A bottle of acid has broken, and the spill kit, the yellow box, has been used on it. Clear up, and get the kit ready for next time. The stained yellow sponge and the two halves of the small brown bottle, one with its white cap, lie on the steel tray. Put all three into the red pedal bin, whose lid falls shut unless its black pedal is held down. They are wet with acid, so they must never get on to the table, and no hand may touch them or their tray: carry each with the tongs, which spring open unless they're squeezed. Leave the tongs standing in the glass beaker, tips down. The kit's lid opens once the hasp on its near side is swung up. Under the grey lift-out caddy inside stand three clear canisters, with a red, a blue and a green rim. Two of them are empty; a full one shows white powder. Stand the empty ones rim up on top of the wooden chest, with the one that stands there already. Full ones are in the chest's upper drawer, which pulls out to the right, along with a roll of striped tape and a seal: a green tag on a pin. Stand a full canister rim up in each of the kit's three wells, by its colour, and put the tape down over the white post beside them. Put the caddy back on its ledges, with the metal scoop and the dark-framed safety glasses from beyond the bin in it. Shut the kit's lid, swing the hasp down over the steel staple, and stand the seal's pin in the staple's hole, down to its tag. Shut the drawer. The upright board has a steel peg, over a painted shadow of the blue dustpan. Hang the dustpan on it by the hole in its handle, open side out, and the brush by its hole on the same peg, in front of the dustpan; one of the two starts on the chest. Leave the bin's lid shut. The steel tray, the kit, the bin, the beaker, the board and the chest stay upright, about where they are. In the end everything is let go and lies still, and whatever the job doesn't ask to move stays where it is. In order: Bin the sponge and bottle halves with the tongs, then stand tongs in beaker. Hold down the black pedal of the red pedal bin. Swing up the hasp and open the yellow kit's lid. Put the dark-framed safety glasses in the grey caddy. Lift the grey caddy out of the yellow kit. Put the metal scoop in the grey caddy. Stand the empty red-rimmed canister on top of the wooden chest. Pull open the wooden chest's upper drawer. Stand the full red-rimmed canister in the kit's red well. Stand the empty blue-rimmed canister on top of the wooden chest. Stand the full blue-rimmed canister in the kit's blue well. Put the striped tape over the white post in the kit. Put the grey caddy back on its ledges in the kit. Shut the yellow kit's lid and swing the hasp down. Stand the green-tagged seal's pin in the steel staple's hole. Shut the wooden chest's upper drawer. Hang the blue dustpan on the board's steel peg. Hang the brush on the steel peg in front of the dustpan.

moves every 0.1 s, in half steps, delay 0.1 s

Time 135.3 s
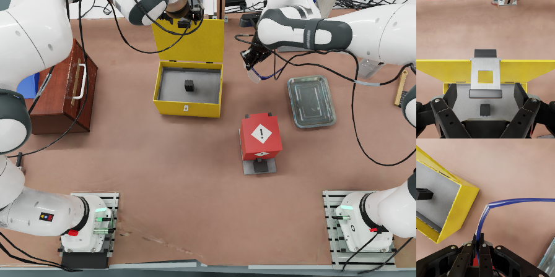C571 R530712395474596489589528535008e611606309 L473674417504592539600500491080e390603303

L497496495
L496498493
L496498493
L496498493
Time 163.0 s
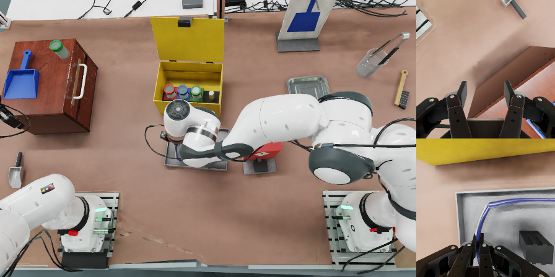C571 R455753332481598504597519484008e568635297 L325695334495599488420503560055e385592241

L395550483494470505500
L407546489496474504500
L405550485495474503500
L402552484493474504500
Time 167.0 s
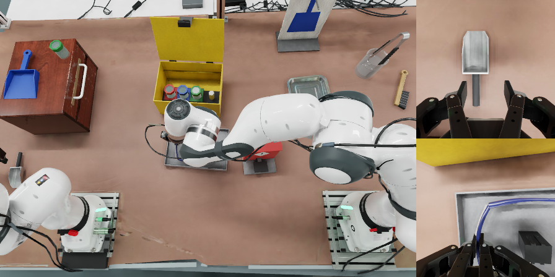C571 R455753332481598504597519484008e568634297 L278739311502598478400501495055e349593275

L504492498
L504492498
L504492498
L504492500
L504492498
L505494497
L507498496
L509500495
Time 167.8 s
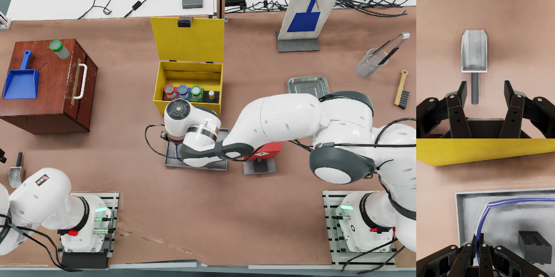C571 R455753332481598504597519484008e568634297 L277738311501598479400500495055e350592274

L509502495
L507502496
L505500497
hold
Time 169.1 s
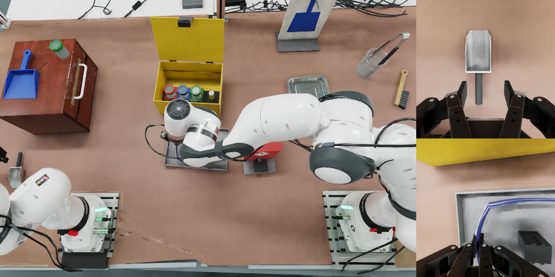C571 R455753332481598504597519484008e568634297 L280738312502598478400501496055e350592274

L516560532
L505572522
L496580515
L493580513
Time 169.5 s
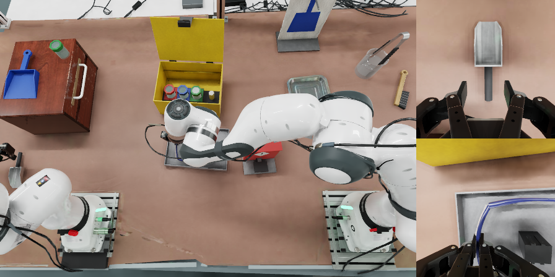C571 R455753332481598504597519484008e568634297 L284743315502598478400501496055e349593277

L491568513
L488560513
L487552513
L486546512
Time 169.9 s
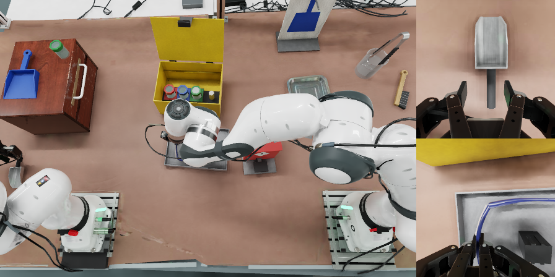C571 R455753332481598504597519484008e568634297 L285750315502598478400501496055e344596281

L486544512
L488544511
L488542511
L488540508
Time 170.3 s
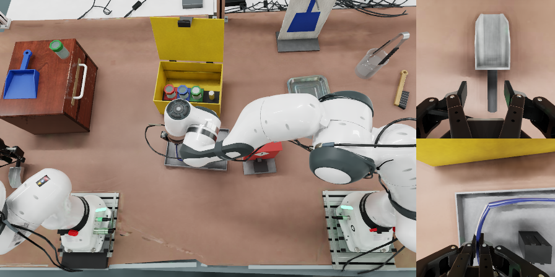C571 R455753332481598504597519484008e568634297 L285753315502598478400501496055e343597283

L488540508
L488536508
L488532508
L487528509
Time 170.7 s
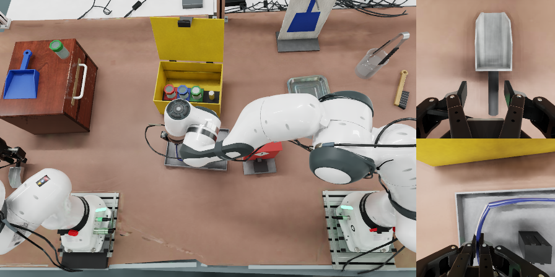C571 R455753332481598504597519484008e568634297 L286754315502597478400501496055e342597284

L487526509
L488522508
L490518507
L493510508
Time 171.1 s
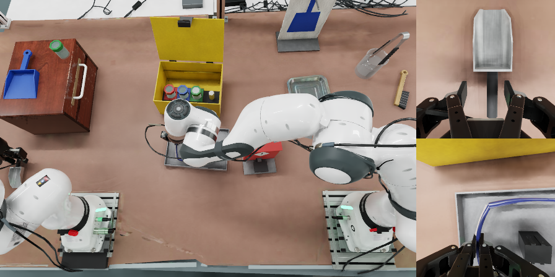C571 R455753332481598504597519484008e568634297 L285758315502598478400501495055e340599285

L494502505
L497496504500500500460
L500494500500498500460
L503494496500498500460
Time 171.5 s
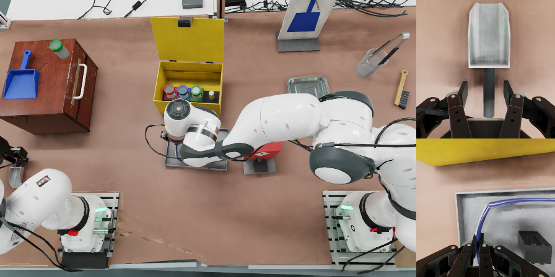C571 R455753332481598504597519484008e568634297 L284758316501598478400500495036e338600287

L503494496500500500464
L504496496500500500482
L505496497500500500484
L505496497500500500484
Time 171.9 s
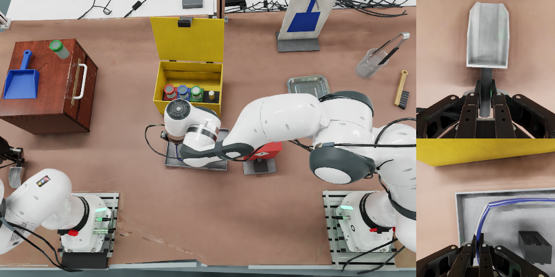C571 R455753332481598504597519484008e568634297 L284758316501598478400500495016e339600287

L505496497500500500484
L505496497
L505496497
L505496497
L505496497
L505496497
L503494496
L503494496
L502494499
L500496500
hold
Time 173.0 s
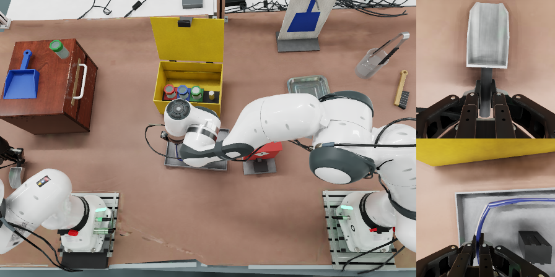C571 R455753332481598504597519484008e568634297 L284758316501598478400500495016e339599287

hold
hold
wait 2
R498502501500500500517 L500472500
R498502501500500500517 L500444500
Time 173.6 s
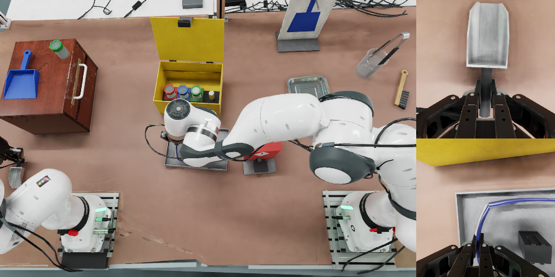C571 R455753332481598504597519484008e568634297 L284758316501598478400500495016e340598285

R498502501500500500517 L498416501
R500502500501500502506 L499398503
L502392504
L505418502
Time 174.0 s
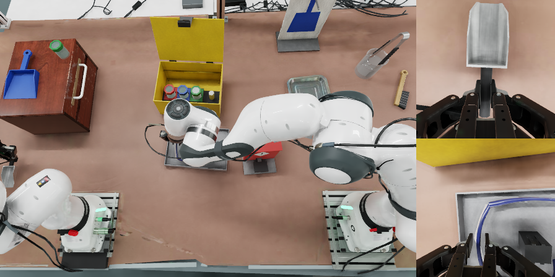C571 R455753332481598504597519484024e568634297 L283747315501597477400500494016e345595281

R500474500 L514404506505508497490
R500446500 L523388511504512496490
R503416501501498502500 L548376525506524495490
R510392502500494500500 L572370540510536493490
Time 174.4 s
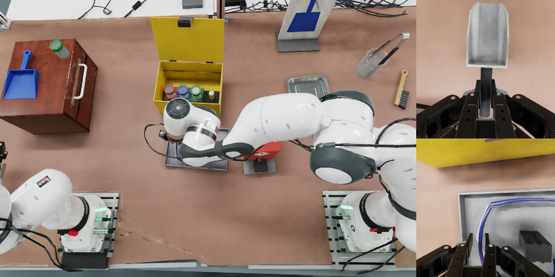C571 R454750332480598504597520484024e569633297 L284732315500597476400499497016e355591272

R524402503498488501526 L587390548510542493490
R536422504498480501526 L591414546510544493490
R543448505498478501525 L583436541510540493490
R555470503496472500513 L579446541509540491490
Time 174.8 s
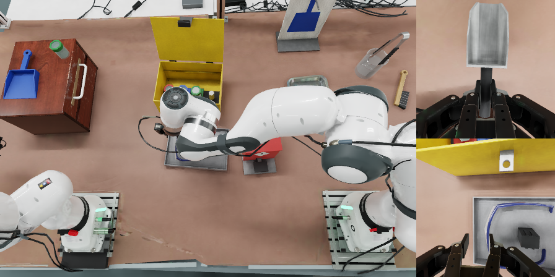C571 R454737335479598505597522490044e572627297 L295715320497598478401500516016e368588260

R560480503496468502500 L577448542509540491490
R562484502496466502500 L573448542509538491490
R563482504497464504500 L575444543509540491490
R561478505498462505500 L576442544509540491490
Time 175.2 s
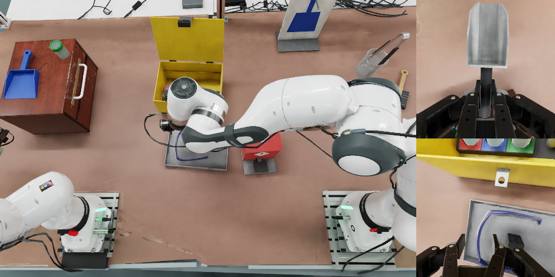C571 R461734338478598501597521507050e578623300 L307707325495598481407503536016e376589251

R557478502498462505500 L575444543509540491490
R558478504501462506500 L581448544509540491490
R560478503501462506500 L585452544509542491490
R557478502499464507500 L584458543507540492490
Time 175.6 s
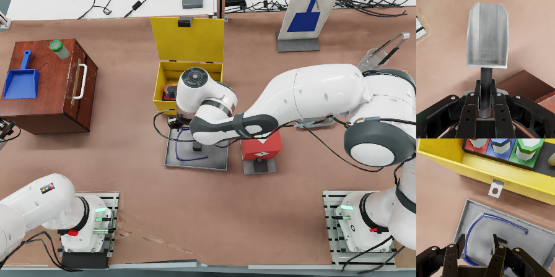C571 R466733341477597497594523524050e582620303 L316700330495598483414504552016e379590245

R557478502499464507500 L591464542507540492490
R558478504499464507500 L595470542507540492490
R558480504501462506500 L599474542509540491490
R547484499500474504500 L574482532507530492490
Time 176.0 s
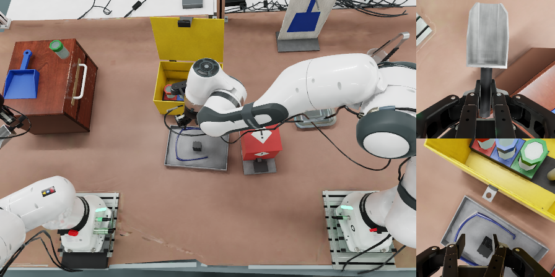C571 R473730344475597492586525544050e588617306 L330695335493599486428505569016e381592239

R546484497500474504500 L575488529507528492490
R546484494499472503500 L582494528506530490490
R552482496499468503500 L595496533506534490490
R547482496499474503500 L582496528504528491490
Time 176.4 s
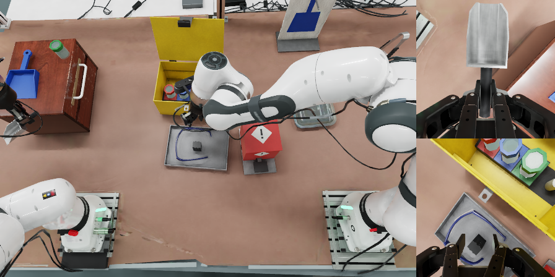C571 R477729346475596490580526554050e591615308 L339695337493599487436505577016e382593236

R551482499499474503500 L584498529504528491490
R553482498499472503500 L589502529504530491490
R555482499499468503500 L598506529504532491490
R549482495499474503500 L583504527504526491490
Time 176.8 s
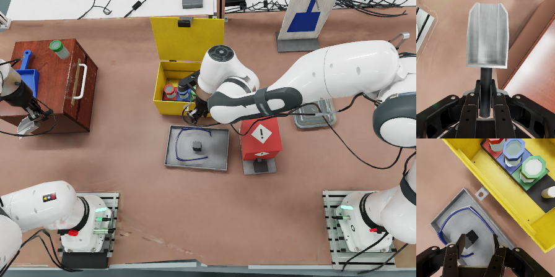C571 R482728348475596487571527565050e595614309 L351695340494599488447507585016e381593235

R550482497499474503500 L584506529504526491490
R550482497499472503500 L588508532506528490490
R555482497499468503500 L599510535506532490490
R547484496499474503500 L585510535507526492490
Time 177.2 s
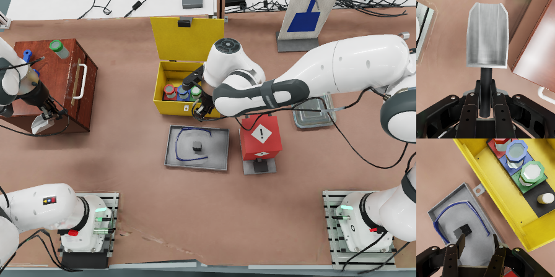C571 R487726351476596484559528576050e599613311 L364697341494599489460508591016e379593234

R547484496499474503500 L588512536506528490490
R550482497499472503500 L592516536506530490490
R553482498499468503500 L602520538505534488490
R547482496499474503500 L588520536504528489490
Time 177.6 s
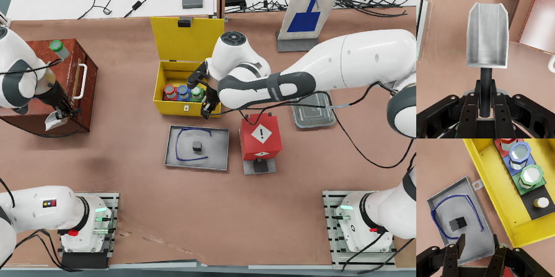C571 R492725353477595481547528584050e602612312 L376698343494599491472507596016e378593234

R550482497499472503500 L591522534502530490490
R552482496500470504500 L596524534502532490490
R555482499500468504500 L608526537502536490490
R547484496500476504500 L591522534502528490490
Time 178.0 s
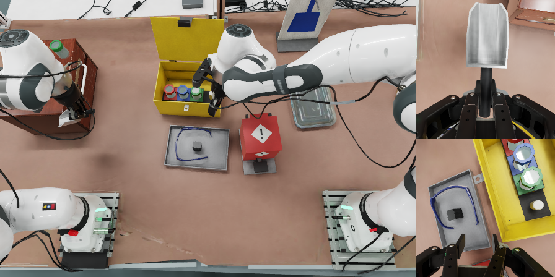C571 R497723356478595478533528590050e605611313 L387700344493600493486506599016e377593235

R555484502504474507500 L597522532502530490490
R562484502505472511500 L603522531501534488490
R571484507507470514500 L611522529501538488490
R580484516512474519538 L620524525501542488490
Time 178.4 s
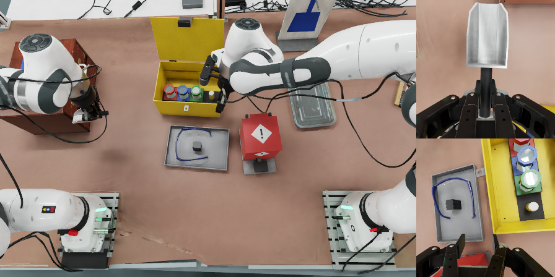C571 R504722359477594476519528594050e610609313 L398703344492600496501505600016e377592237

R585488522517480525538 L625524522502544490490
R583490518518484527537 L618522521500540491490
R586496519521490528524 L619524514500542491490
R588498518522496529513 L622524510500544491490
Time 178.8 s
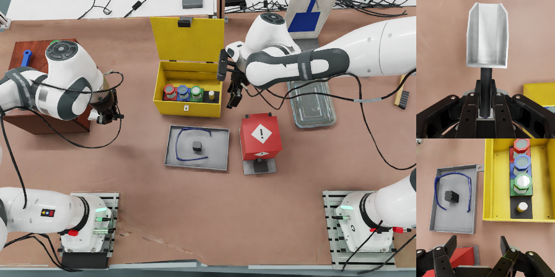C571 R513720365465591480505523597088e618605311 L411706343491600499521503598016e376591240

R579500514522500527500 L610522509499540489490
R579502514522504527500 L614524503500542491490
R577504515522508527500 L615526498500544491490
R569506512520508521500 L607522500498540492490
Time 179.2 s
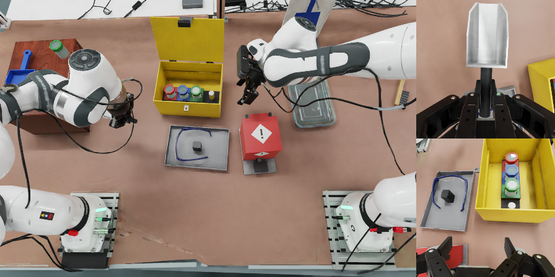C571 R520719369450586487502516599089e625602308 L421708340490600502538502593016e377591242

R566508511518508518500 L610524496499542494490
R560508512515508517500 L614524494499544494490
R548508507513508513500 L604524497499540494490
R541510506511508512500 L607526495500542496490
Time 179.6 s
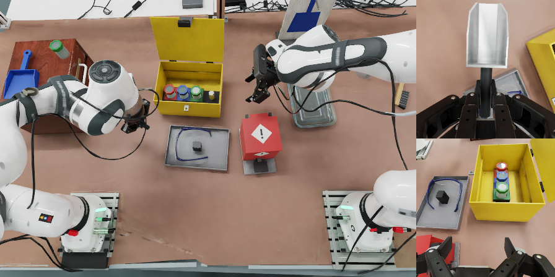C571 R528719373439579496504508600089e633601306 L434711336491599506557500582016e378590245

R534512505509506513500 L611526493500546496490
R526512503508504512500 L602524498500540496490
R523514502505504511500 L608526492500542496490
R521514503505506511500 L614526490500546496490
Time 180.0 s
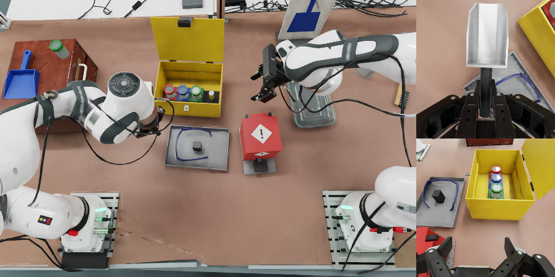C571 R531718374435576501505504600089e638601307 L443713333491599509569500572016e379590248

R518512500505504509500 L606524492498542496490
R517512498504504507500 L613526488498544496490
R516512496504504507500 L618528485498546496490
R515512495503504505500 L609526490497540495490
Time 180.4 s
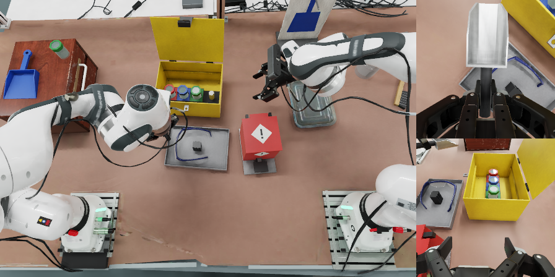C571 R533719376432573503506502600089e643603309 L453716330491599514582500557016e381589252

R514512493503504505500 L615528484496542496490
R514512493502504504500 L621530482496544496490
R514512493 L613526483495540494490
R512512492 L621528477495542494490
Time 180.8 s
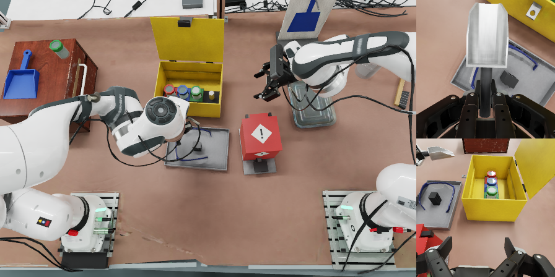C571 R534719377430571504507501600089e646604310 L463719326491598519592500540016e385590259

R511512490 L624530475495544494490
R510512488 L614526478493540495490
R510512488 L621528473493540495490
R510512488 L624530471493542495490
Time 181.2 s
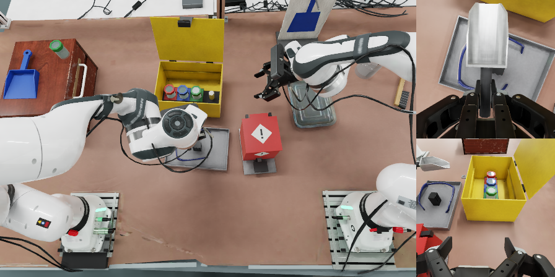C571 R534719377430571505508501600089e646605311 L475722323494597523598502518016e389591267

R510512488 L613526474492536493490
R507508492 L614540474492534493490
R504504498 L615552475492532493490
L602550480490524494490
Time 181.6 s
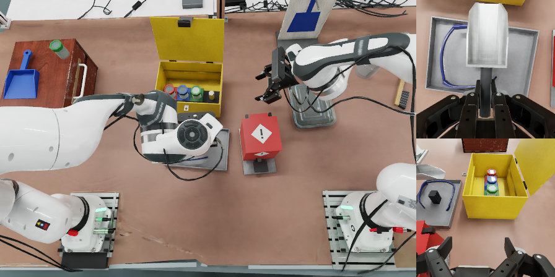C571 R535720375430571505508501600089e647605311 L484724320496597525600503501016e393593274

L594568482487516493490
L584584489487510493490e570556590
L577588493489506492490e571558583
L572596493489502492490
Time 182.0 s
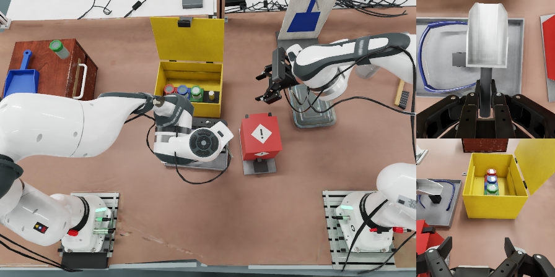C571 R536720375430571505508501600089e647605311 L492734318498597525600504491016e400598284

L566594493490500494490
L560574494490500494490
L555568494491498491490
L552560496491498491490
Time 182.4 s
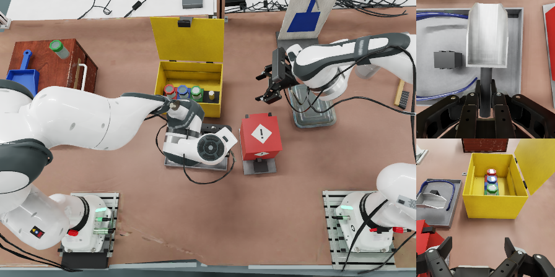C571 R536720375430571505508501600089e647605311 L494743317498597525599504490016e406603290

L546550497494498492490
L543548496492498493490
L542544494492498493490
L542542494492500493490
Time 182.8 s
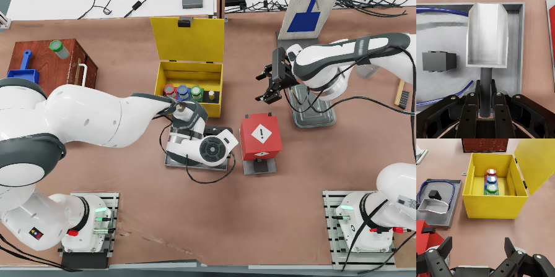C571 R536720375430571505508501600089e647605311 L495749318498597524599504491016e409606293

L541542493492500493490
L539540494494498492490
L539540494494498492490
L539540494492498493490
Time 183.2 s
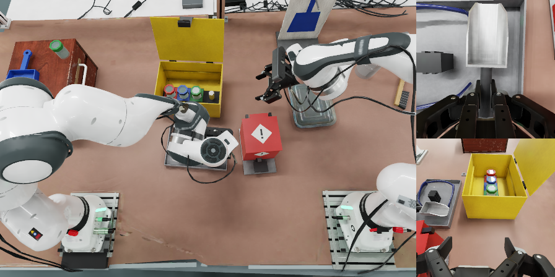C571 R536720376430571506509501600089e647605311 L496752318498597525599504490016e411608294

L539536494492498493490
L539530494492498493490
L539526494494498492490
L538522492494498492490
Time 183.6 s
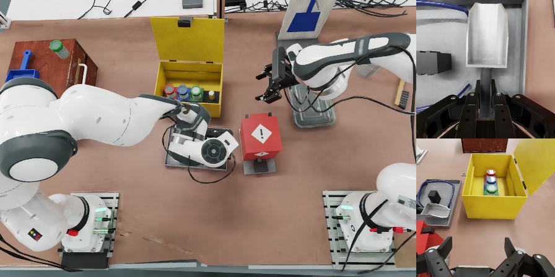C571 R536720376430571506509501600089e647605311 L496754318498597524599504490016e412609295

L537520493494498492490
L537520493492498493490
L530520494493500495490
L521518496494500496490
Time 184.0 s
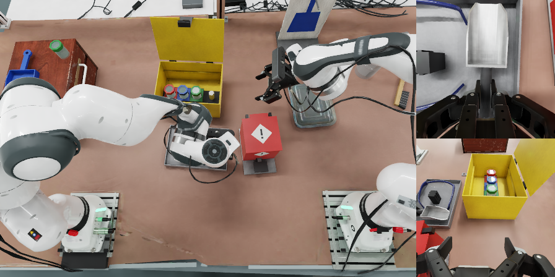C571 R535720376430571505508501600089e647605311 L499755317500597523600502491016e413610296

L512512496
L504504498
L498496501
L496492502
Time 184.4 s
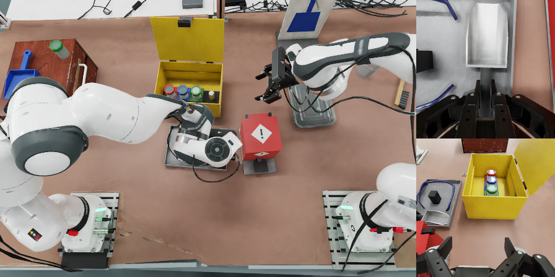C571 R535720376430571505508501600089e647605311 L501758317501598521600501491016e415613298

L496492500
L496492500
L496492500
L494492501
L494492501
L494492501
L494492501
L494494501
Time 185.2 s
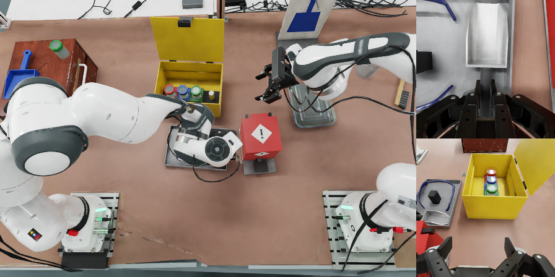C571 R535720376430571505508501600089e647605311 L501758317501598521600500491016e415613298

L493496499
L492498497
L492500497
L494500496
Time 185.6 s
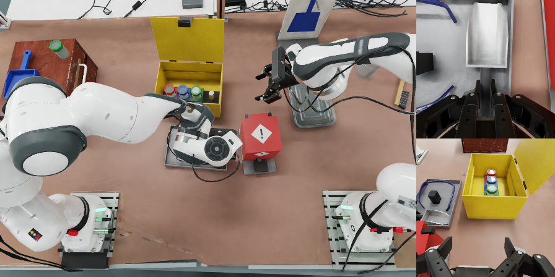C571 R535720376430571505508501600089e647605311 L501757317502598521600500491016e414612298

L496500497
hold
hold
hold
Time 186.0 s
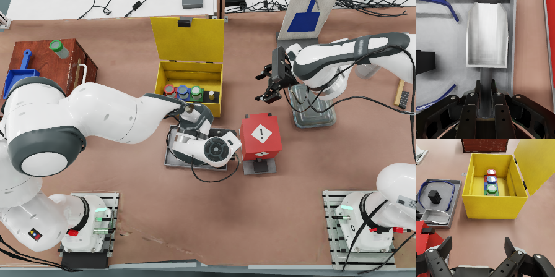C571 R535720376430571505508501600089e647605311 L500757317501598521600501490016e414612298

hold
L500500500500498500519
L500500500500498500519
L500500500500498500519
L500500500500498500509
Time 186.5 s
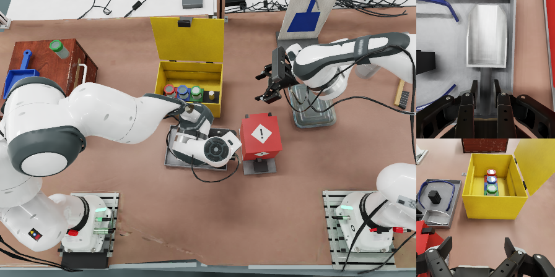C571 R535720376430571505508501600089e647605311 L500757317501598521600501490035e414612298

hold
hold
hold
hold
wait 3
